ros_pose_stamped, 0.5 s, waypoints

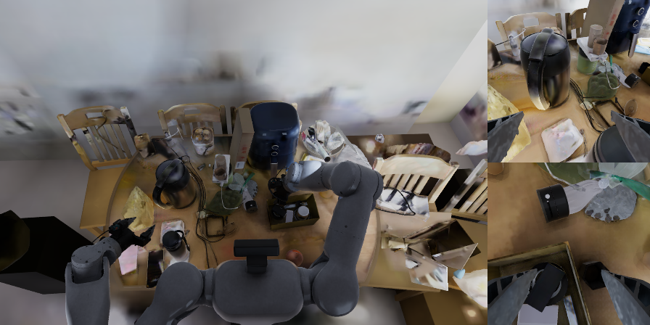R 445 -102 122, 13 33 -93, 99 -14 9, 60. L 249 403 305, 75 -32 -57, -37 -93 3, 83. Camera -148 17 1300, 55 2 -83, -1 -100 -2
right_pose: {position: {x: 0.4455, y: -0.1023, z: 0.1217}, orientation: {x: -0.737, y: -0.651, z: -0.163, w: 0.081}}
right_gripper: {position: 0.0604}
left_pose: {position: {x: 0.2486, y: 0.4025, z: 0.3055}, orientation: {x: 0.873, y: -0.160, z: 0.450, w: 0.099}}
left_gripper: {position: 0.0826}

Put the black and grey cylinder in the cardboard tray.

right_pose: {position: {x: 0.4359, y: -0.0214, z: 0.1114}, orientation: {x: -0.625, y: -0.761, z: -0.145, w: 0.102}}
right_gripper: {position: 0.0607}
